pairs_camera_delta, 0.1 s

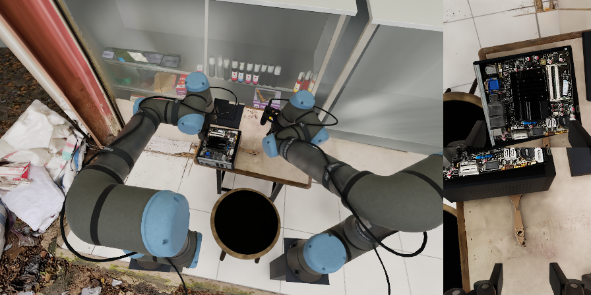R 207 -36 1108, -25 40 88, 35 -81 47, 50. L -48 -72 1053, 9 43 90, 38 -85 37, 82. Camera 1076, 0 -52 -86

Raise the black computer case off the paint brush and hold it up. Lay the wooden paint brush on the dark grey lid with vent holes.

R: position x=-27 y=+13 z=+42 rotation rx=-0.9 ry=-2.7 rz=-5.9 grip=-3 | L: position x=+31 y=+16 z=+37 rotation rx=-1.9 ry=-1.3 rz=-6.1 grip=-1
